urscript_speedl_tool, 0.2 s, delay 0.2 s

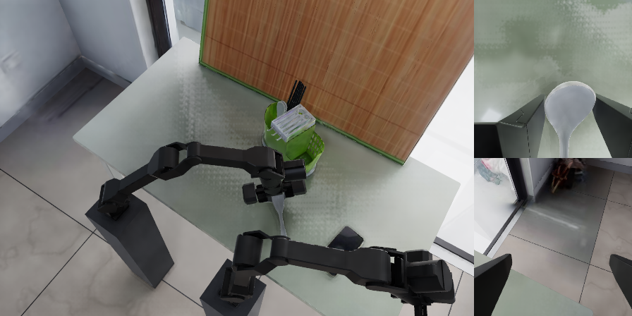R 443 932 182, 73 67 -13, -18 0 -98, 86. L 128 1133 534, 23 97 3, 97 -23 10, 34. Camera 1183, 0 86 52, 100 0 0

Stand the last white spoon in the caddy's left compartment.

speedl(in_tool([0.000, 0.000, 0.000, 0.00, 0.00, 0.00]), a=5) # right
rq_move(0) # right
speedl(in_tool([0.162, -0.014, -0.200, -0.78, 0.27, 0.74]), a=5) # left
rq_move(255) # left
